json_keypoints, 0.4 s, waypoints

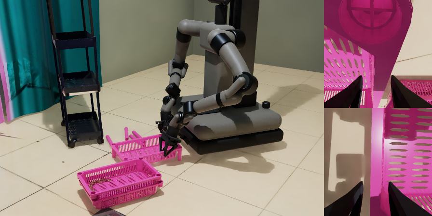R 272 27 66, 2 34 -94, 99 12 6, 32. L 354 175 65, 44 6 -90, -13 99 0, 37. Camera 938 1688 881, -33 -88 -34, -93 36 0
{"right": {"points": [269.6, -14.3, 178.6, 245.7, 24.0, 64.3, 297.8, 30.2, 67.6]}, "left": {"points": [301.8, 168.4, 172.3, 350.4, 203.4, 64.5, 357.9, 147.4, 64.5]}}

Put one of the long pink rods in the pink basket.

{"right": {"points": [290.2, -35.1, 223.2, 269.5, -1.7, 106.7, 323.2, 1.6, 110.6]}, "left": {"points": [306.9, 184.5, 238.5, 357.1, 219.9, 131.5, 364.7, 162.8, 131.7]}}
